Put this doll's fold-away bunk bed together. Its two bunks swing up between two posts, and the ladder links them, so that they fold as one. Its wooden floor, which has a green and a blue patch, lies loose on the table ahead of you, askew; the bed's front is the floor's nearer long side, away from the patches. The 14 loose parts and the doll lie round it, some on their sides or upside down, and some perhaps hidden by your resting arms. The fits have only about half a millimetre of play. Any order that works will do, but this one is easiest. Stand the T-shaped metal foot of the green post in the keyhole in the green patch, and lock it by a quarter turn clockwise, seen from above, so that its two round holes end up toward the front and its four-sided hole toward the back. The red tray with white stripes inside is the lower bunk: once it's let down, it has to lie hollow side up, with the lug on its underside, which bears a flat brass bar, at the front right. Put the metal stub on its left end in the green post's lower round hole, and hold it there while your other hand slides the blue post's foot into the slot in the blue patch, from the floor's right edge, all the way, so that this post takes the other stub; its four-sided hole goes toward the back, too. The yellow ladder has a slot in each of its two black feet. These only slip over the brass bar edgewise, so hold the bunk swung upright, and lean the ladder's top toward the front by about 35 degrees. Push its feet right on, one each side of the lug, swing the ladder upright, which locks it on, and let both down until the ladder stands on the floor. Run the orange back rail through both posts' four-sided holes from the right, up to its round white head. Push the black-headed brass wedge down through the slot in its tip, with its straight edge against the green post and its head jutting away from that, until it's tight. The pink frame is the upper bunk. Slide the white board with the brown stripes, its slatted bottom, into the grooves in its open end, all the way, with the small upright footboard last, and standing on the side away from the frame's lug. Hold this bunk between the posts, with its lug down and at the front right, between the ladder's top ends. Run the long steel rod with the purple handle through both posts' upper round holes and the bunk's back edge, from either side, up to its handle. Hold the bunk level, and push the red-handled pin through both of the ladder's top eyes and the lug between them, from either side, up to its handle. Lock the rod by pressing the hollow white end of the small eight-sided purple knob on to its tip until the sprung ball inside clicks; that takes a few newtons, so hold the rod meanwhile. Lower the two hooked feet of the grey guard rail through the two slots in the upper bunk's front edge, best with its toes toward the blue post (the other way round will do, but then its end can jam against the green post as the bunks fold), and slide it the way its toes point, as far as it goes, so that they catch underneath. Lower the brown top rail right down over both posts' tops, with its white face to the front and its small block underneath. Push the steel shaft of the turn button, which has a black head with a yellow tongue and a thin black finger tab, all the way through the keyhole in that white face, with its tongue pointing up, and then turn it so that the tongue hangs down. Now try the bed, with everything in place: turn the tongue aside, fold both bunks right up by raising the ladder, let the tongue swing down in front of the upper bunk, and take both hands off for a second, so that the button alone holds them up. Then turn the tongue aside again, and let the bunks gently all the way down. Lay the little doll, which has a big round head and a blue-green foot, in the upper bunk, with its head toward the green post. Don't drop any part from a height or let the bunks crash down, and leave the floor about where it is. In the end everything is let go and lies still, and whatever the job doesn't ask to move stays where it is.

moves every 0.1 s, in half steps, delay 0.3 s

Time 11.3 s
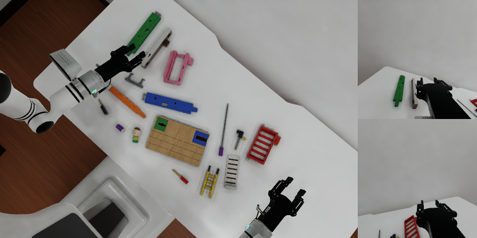C583 R582669227567509574572515433046e525609165 L468673326572523565569465436046e410601279

R459478489476486520500 L484468460486516527500
R458480488474486520500 L487472457484516529500
R456480488474488520500 L487474455484516529500
R455480490474488520500 L489470456486518529500
